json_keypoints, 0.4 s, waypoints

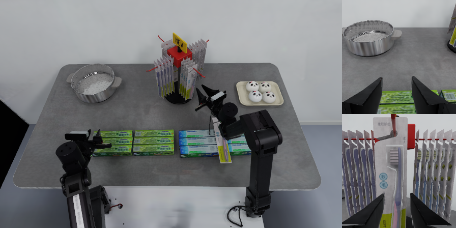R 486 -105 184, 80 57 18, 59 -81 -2, 30. L 236 329 208, 94 0 -35, 1 -100 0, 33. Camera -153 3 918, 56 3 -83, 2 -100 -2
{"right": {"points": [389.8, -173.5, 162.8, 471.1, -84.5, 184.6, 500.2, -124.7, 183.8]}, "left": {"points": [123.8, 328.4, 249.2, 236.6, 302.1, 207.8, 236.3, 355.6, 207.6]}}

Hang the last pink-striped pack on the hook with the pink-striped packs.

{"right": {"points": [360.9, -171.8, 204.7, 452.4, -93.9, 181.0, 474.9, -137.4, 176.1]}, "left": {"points": [123.9, 328.5, 248.8, 236.6, 302.0, 207.5, 236.4, 355.9, 207.4]}}
